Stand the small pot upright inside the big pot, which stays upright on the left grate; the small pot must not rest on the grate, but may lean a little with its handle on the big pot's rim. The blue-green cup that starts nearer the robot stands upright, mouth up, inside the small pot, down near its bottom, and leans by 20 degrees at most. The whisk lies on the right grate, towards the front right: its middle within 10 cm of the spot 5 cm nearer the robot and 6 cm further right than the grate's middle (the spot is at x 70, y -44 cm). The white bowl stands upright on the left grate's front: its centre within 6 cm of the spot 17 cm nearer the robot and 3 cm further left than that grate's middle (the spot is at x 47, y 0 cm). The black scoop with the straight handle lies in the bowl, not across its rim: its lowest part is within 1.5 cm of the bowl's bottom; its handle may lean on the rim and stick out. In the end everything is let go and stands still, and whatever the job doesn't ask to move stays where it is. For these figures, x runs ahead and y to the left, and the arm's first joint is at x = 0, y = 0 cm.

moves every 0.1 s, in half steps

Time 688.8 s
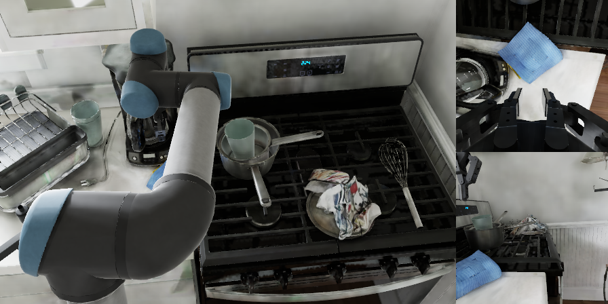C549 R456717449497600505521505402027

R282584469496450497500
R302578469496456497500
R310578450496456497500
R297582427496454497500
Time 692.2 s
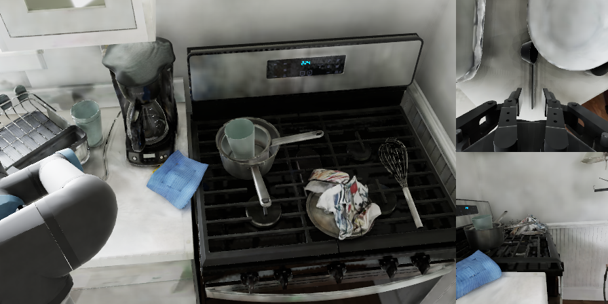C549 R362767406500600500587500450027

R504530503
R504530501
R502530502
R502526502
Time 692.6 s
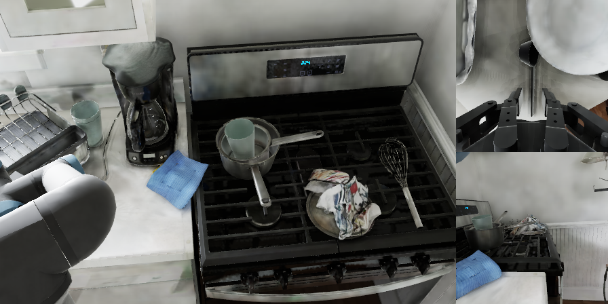C549 R362772405500600500587500450027

R502524502
R502520500
R502518502
R502510502500498498473
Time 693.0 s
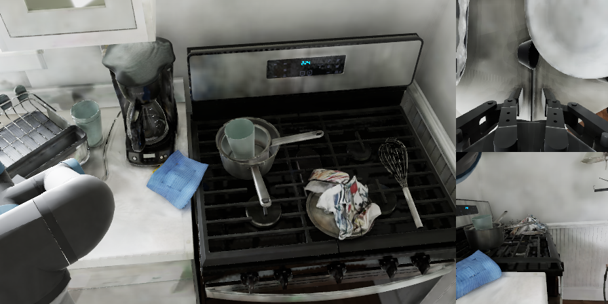C549 R362776406500600500587500450027

R502504502500498498473
R502500502500498500473
R500500502500500500487
hold
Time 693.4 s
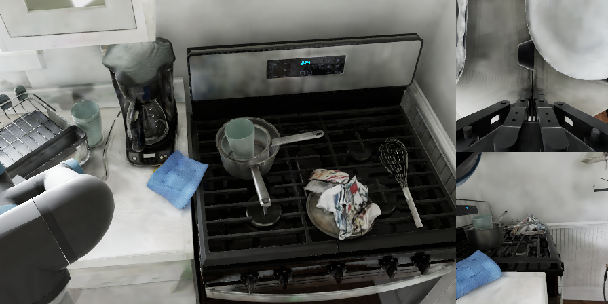C549 R362776406500600500587500451003

hold
hold
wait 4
R497478495
R491456490
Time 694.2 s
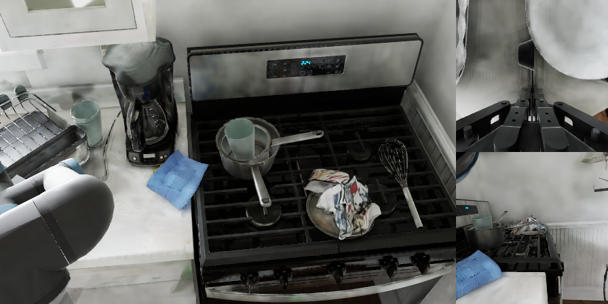C549 R362775405501600500587499451003

R510426502493500505497
R532410517486502510497
R564408539473502518497
R579416548468502521497
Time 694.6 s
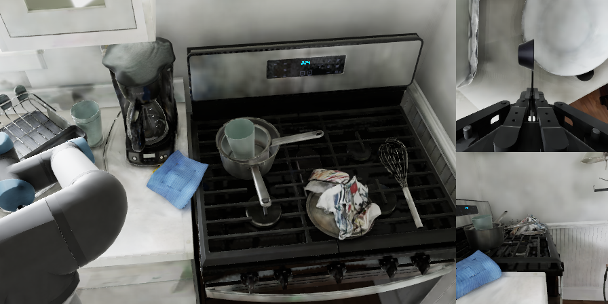C549 R369761409494599488587499450003

R577436547470502519497
R562446539477502516497
R531468521488500508497
R512480510495500505497
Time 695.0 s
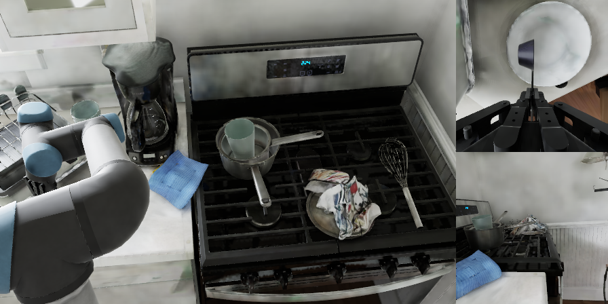C549 R379754414486596475586499450003

R498492500
R500492500
R500494500
R500492500
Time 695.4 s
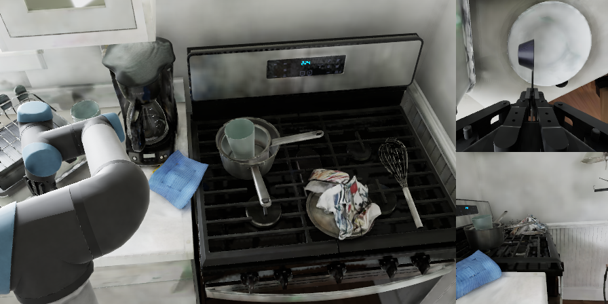C549 R379753414486596475586500450003

R500496500
hold
hold
hold
R507504497491500505497
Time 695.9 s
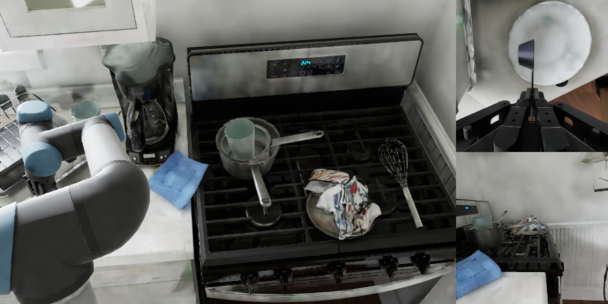C549 R379753414485596475586500450003

R521512493471500515497
R534514493453502527497
R531510499455504527497
R516504503475502516497
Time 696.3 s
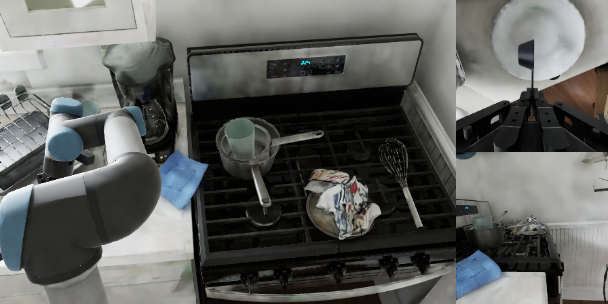C549 R383754413473585455586500449003

R504504503493500505497
R500504502
R500504502
hold
R500504500
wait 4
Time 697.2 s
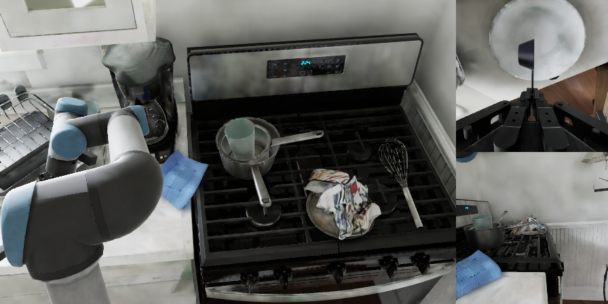C549 R384755414472583453586500449003

hold
R502510500
R506520501
R508530501
R510532502
R508532501
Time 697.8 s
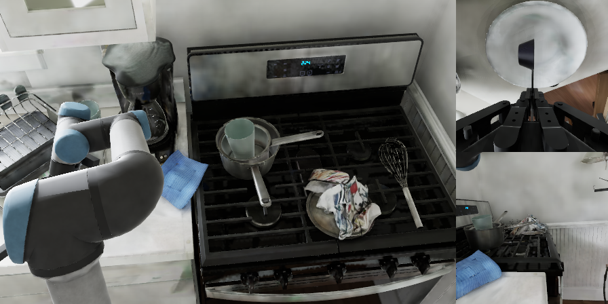C549 R385759414472583453586500449003

R506532499
R502530498
R502528498
R502522498
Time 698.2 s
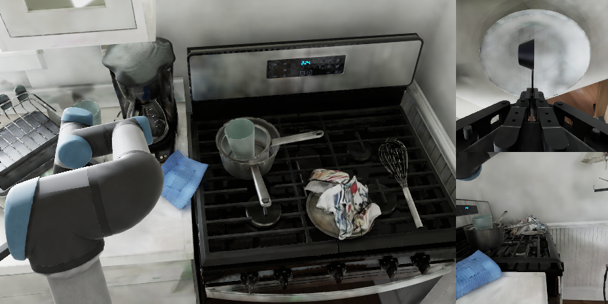C549 R385764414472584453586500449003

R502518498
R502512498
R502506498
R502504498500500500515
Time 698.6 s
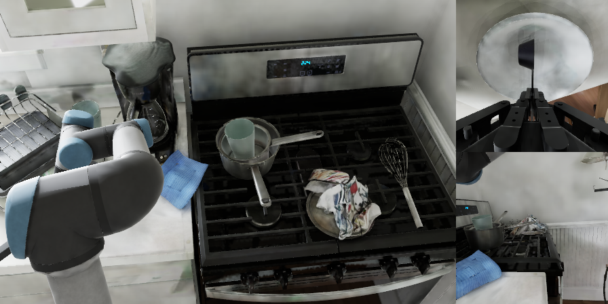C549 R385766414472583453586500449003

R502502498500500500515
R502502498500500500515
R502500498498502500505
hold
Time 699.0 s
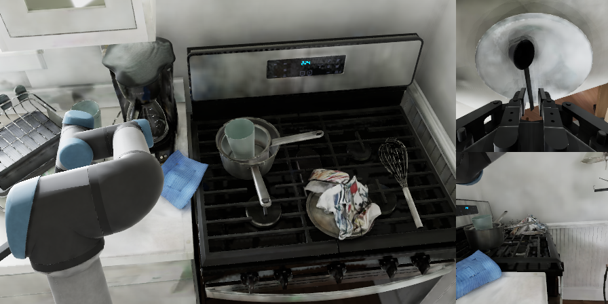C549 R385766414472583453586500449018

hold
hold
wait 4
R507482509
R513464518502500500500
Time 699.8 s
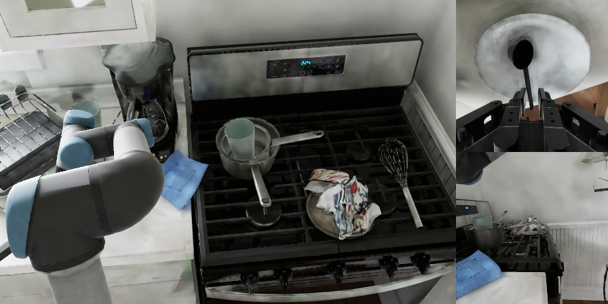C549 R386764414471583452586500448018

R534440514512500504500
R551428500519500507500
R564428480529500509507
R564436470531500509507
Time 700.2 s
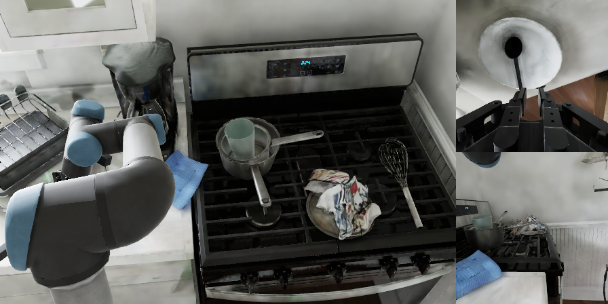C549 R395754413468587462585509449021

R554452469527500509508
R542460477521500508500
R522476490512498504500
R509488495506498503500
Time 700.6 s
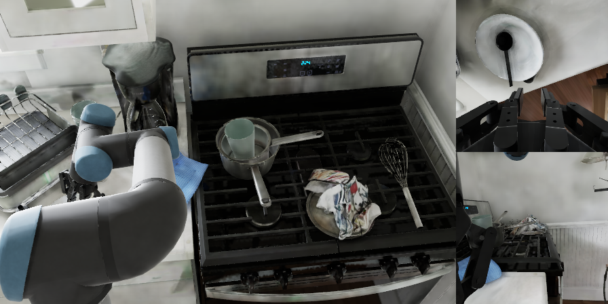C549 R402748410465589472585518450025

hold
hold
hold
hold
R500500502504500501500
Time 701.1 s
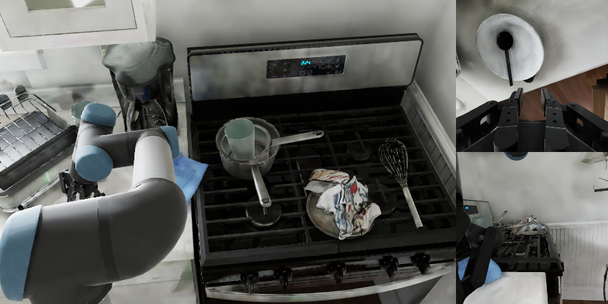C549 R402748410464589472585519451025

R501508506508500501500
R504520513515502505500
R507530517523502508500
R511534520531502511500
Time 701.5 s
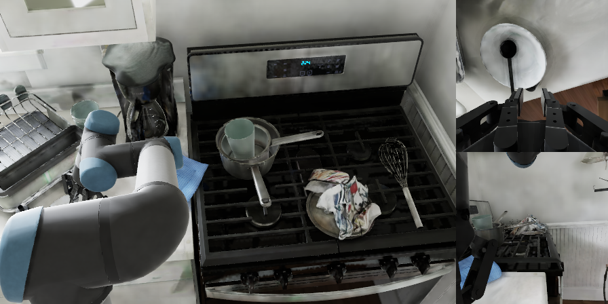C549 R402751412461590482584527452025

R511532518535500512500
R514528514536500512500
R514522511537500510500
R515516505535500510500
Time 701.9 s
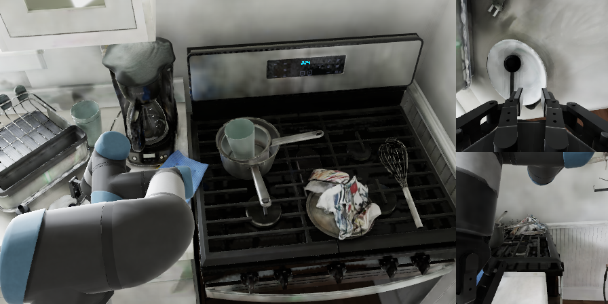C549 R404756414455589500582541459025

R514510500533500510500
R513506496529500509500
R511502496523500506500
R507500495514500502500
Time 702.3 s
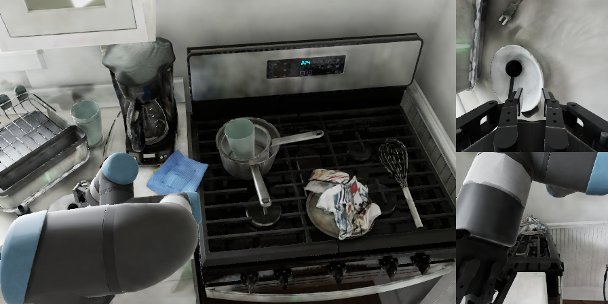C549 R407758414451585517579552468025

R502498498506500501500
hold
hold
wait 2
R502510500
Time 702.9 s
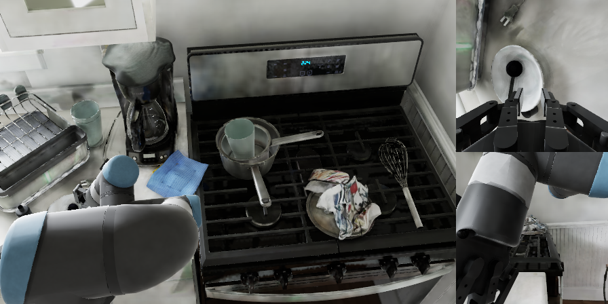C549 R407758414451585519579553469025

R504522501
R504532501
R502534498
R500534500
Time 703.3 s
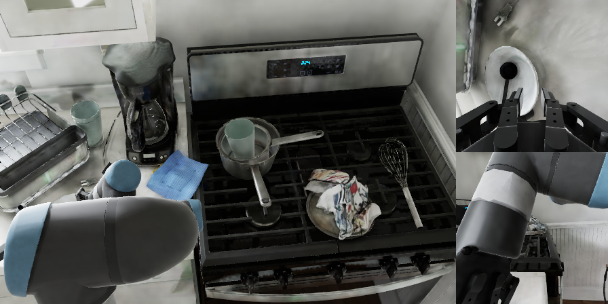C549 R407762414450585519579553469025

R498534502
R493532503
R488532502
R486530502
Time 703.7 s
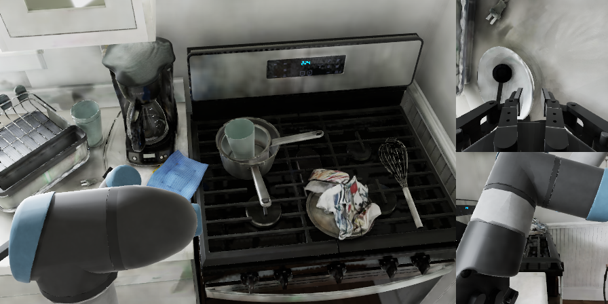C549 R406767415450585519579553469025

R485528504
R489522504
R489518504
R494510501500500500475
